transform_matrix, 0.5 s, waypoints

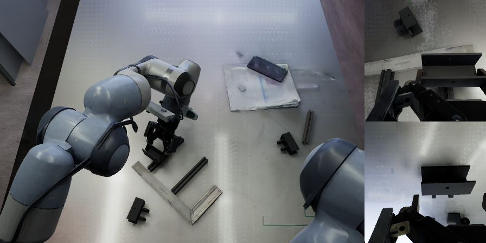R 359 -549 54, 51 17 -85, -32 95 0, 87. L 442 48 51, -72 33 -61, 61 73 -31, 77. Camera -59 -81 1105, 52 3 -85, 6 -100 0
right matrix: -0.800 -0.323 0.505 0.359 -0.272 0.946 0.174 -0.549 -0.535 0.002 -0.845 0.054; gripper: 0.087
left matrix: -0.347 0.605 -0.717 0.442 0.591 0.734 0.333 0.048 0.728 -0.308 -0.613 0.051; gripper: 0.077

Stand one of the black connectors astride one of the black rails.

right matrix: -0.803 -0.323 0.501 0.359 -0.275 0.946 0.171 -0.549 -0.529 -0.001 -0.848 0.054; gripper: 0.088
left matrix: -0.354 0.597 -0.720 0.440 0.587 0.741 0.325 0.044 0.728 -0.308 -0.613 0.048; gripper: 0.036
